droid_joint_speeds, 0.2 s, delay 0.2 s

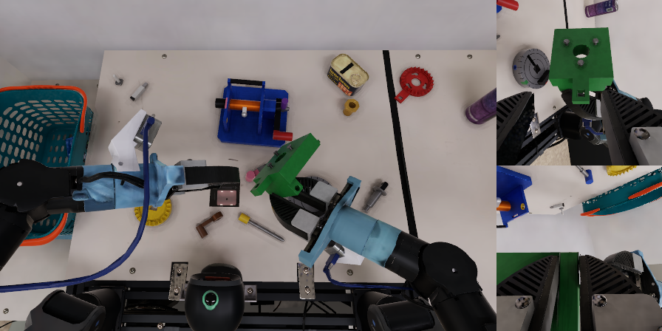R joints 9 50 -20 85 44 87, 207 -77 193, 49 79 -37, -78 59 22, 18. L joints -19 68 -49 -67 57 12, 217 19 249, 19 -87 -46, -9 -48 87, 61. Camera 109 -27 685, 29 1 -96, 1 -100 -1

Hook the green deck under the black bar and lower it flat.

[0.00, 0.00, 0.00, 0.00, 0.00, 0.00, 1.00, 0.00, 0.00, -0.02, 0.04, 0.01, -0.04, 0.36]
